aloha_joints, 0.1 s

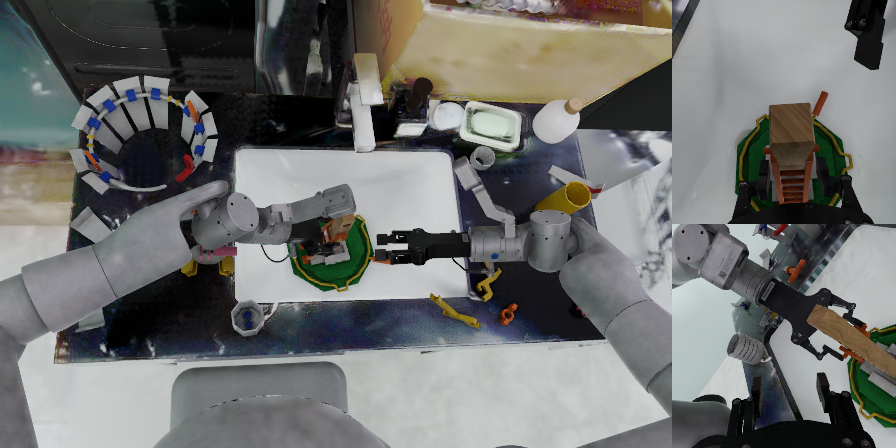R joints 66 76 -99 -88 88 18 65, 350 -200 93, 6 95 -31, 65 -27 -71, 51. L joints -54 23 81 -89 -45 36 -18, 405 -118 -4, 16 -69 -71, -97 -22 0, 45. Camera 138 10 881, 30 -15 -94, -5 -99 15
[-0.943, 0.408, 1.406, -1.548, -0.782, 0.632, -0.307, 0.64, 1.146, 1.334, -1.734, -1.535, 1.530, 0.311, 1.129, 0.72]

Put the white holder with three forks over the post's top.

[-0.947, 0.429, 1.400, -1.574, -0.788, 0.642, -0.308, 0.73, 1.250, 1.268, -1.684, -1.545, 1.381, 0.337, 1.196, 0.72]
